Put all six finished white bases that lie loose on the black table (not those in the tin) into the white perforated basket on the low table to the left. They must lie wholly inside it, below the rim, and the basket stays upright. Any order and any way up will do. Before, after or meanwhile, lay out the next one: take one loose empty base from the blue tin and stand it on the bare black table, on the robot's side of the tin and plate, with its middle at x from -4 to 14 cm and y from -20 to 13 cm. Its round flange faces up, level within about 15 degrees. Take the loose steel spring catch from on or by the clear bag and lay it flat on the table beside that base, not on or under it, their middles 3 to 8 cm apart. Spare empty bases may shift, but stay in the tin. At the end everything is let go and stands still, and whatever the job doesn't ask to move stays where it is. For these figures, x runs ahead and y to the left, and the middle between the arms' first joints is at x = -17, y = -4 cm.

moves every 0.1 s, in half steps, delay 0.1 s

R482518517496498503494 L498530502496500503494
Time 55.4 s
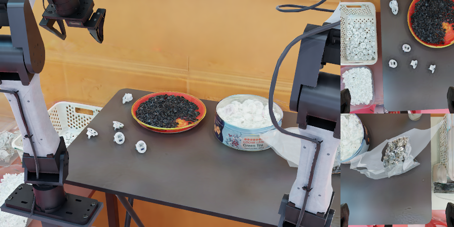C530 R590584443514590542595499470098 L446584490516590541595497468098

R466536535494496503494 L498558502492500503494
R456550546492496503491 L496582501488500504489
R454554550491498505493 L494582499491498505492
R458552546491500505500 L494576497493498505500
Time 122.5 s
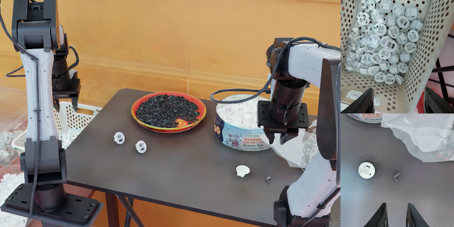C530 R559628441504594533599500487022 L419657532501598518600498503052

L558438438
L542458450501494504500
L541466446501494504500
L544470440503494504500
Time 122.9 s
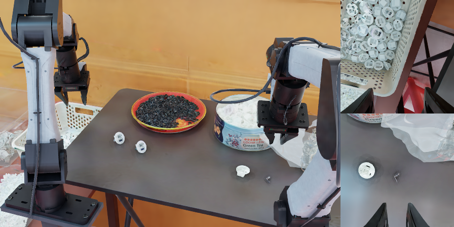C530 R559628441504594533599500487022 L428649524502598517600498502052

L543472442503494504500
L547472443504494503500
L547478441504492503500
L548484439504494503500
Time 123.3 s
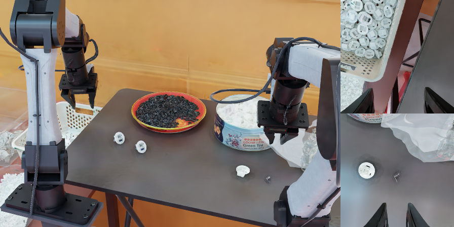C530 R559628441504594533599500487022 L436647515502599515600498502052

L551484441506494503500
L550484439507492505500
L554486434505492505500
L534486455506492503500
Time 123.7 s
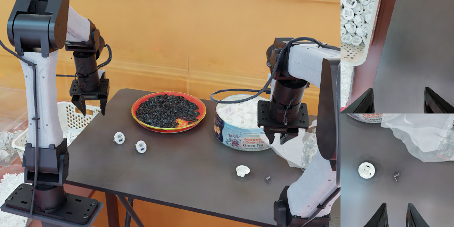C530 R559628441504594533599500487022 L446647505502599514600498500052

L532488455506490503500
L534490449506490503500
L543490444504492503500
L531488458506492503500
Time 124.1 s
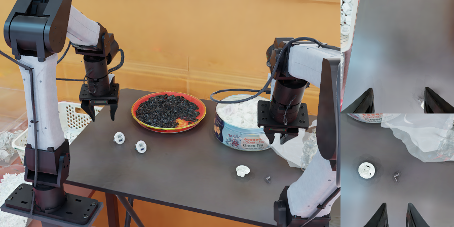C530 R559628441504594533599500487022 L454646497501599514600499501052

L522490465506490503500
L515492464504492503500
L516492466504492503500
L512492468504492503500
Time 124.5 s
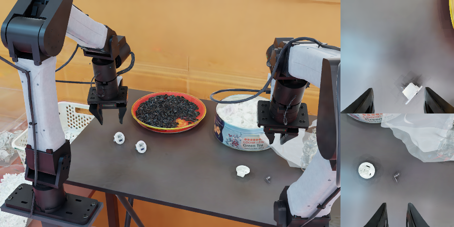C530 R559628441504594533599500487022 L459646492501599514600498501052

L506494471504492503500
L503494473504494503500
L501494476503494506500
L503494475503496506500
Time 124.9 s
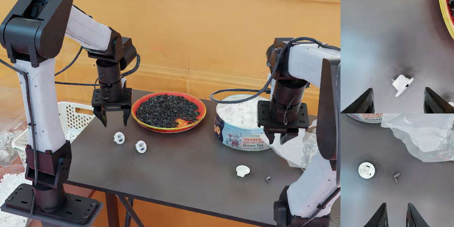C530 R559628441504594533599500487022 L462646489501599515600498502052

L503494477504496503500
L497494480504496503500
L494494483504494503500
L490494487504496503500
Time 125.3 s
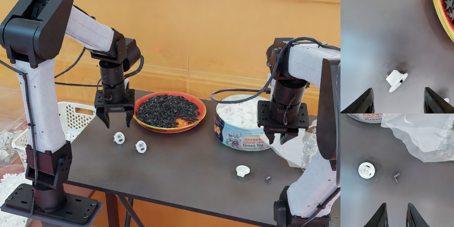C530 R559628441504594533599500487022 L464646488501599515600498503052

L490494487505496505500
L490494487503496506500
L490494489504496503500
L493496493
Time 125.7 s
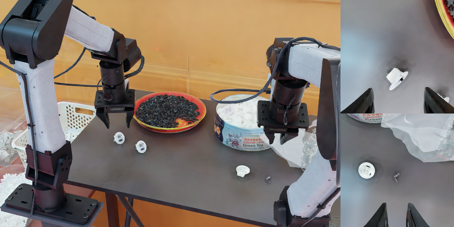C530 R559628441504594533599500487022 L464646487501599515600499503052

L493498495
hold
hold
hold
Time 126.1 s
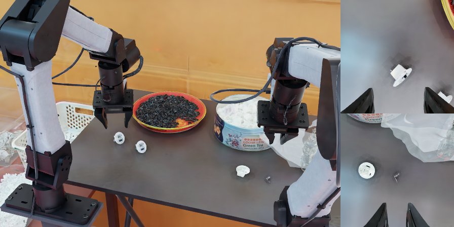C530 R559628441504594533599500487022 L463645486499599516600500505052

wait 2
L502518502
L504532503
L505534505
L503538504
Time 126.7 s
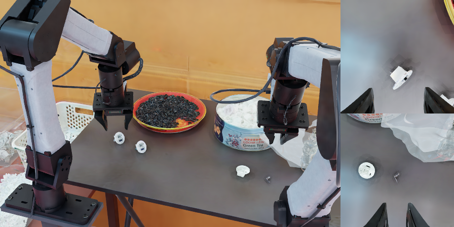C530 R559628441504594533599500487022 L463647486500598518600499505052

L502540502
L502540502494500503500
L502534502494500503500
L502532502
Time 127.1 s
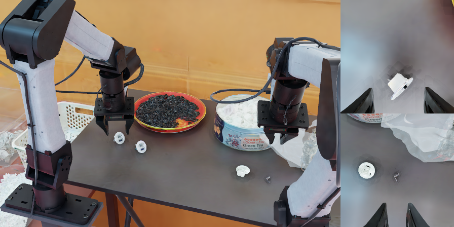C530 R559628441504594533599500487022 L463651486500598517600500505052

L502530502
L502532502
L500530502
L500524500
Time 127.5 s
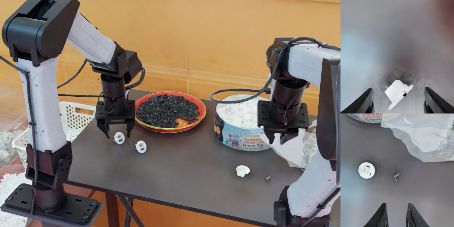C530 R559628441504594533599500487022 L464654487500599517600500505052

L500518500
L500516502
L500514502
L500514502
